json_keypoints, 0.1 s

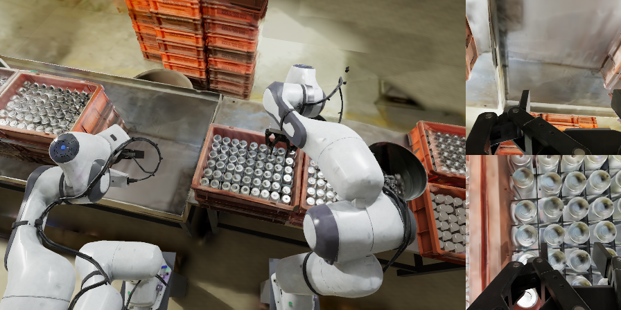R 417 -201 329, -40 7 -91, 19 98 -1, 53. L 347 352 388, 46 -1 -89, 1 100 -1, 88. Camera -84 -37 1192, 49 1 -87, 6 -100 1
{"right": {"points": [465.5, -209.6, 438.5, 410.3, -236.4, 329.2, 424.1, -165.1, 328.8]}, "left": {"points": [292.6, 353.7, 494.8, 348.1, 406.5, 387.8, 346.6, 298.1, 388.3]}}

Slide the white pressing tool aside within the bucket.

{"right": {"points": [494.3, -229.6, 441.1, 440.9, -256.3, 330.9, 454.8, -185.5, 330.7]}}
